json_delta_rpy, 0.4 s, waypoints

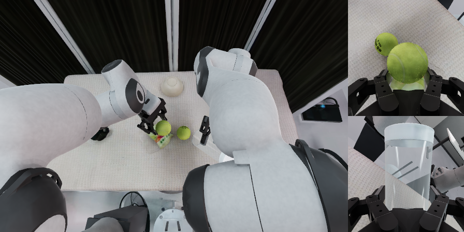R 373 -109 182, -83 18 -53, -27 70 67, 72. L 438 92 115, -22 -41 -89, -87 50 -1, 56. Camera 181 11 858, 38 3 -92, 10 -100 1

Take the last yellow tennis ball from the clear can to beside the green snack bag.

{"right": {"position": {"x": 7.1, "y": -1.6, "z": -12.6}, "rotation": {"roll": -7.7, "pitch": 10.2, "yaw": -11.2}, "grip": 0.38}, "left": {"position": {"x": -4.7, "y": 73.4, "z": -24.5}, "rotation": {"roll": 6.8, "pitch": -2.8, "yaw": -1.2}, "grip": 0.19}}
